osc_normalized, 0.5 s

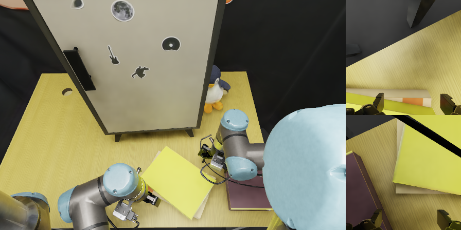R 371 -162 79, -11 5 -99, 44 90 0, 88. L 251 115 104, 9 -4 -100, 44 90 0, 87. Camera 83 -2 918, 53 1 -84, 1 -100 -1

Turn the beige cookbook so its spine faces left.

[-0.015, 0.004, -0.123, -0.002, 0.000, 0.000, 0.69, 0.016, -0.013, -0.186, 0.000, 0.000, 0.000, 0.64]
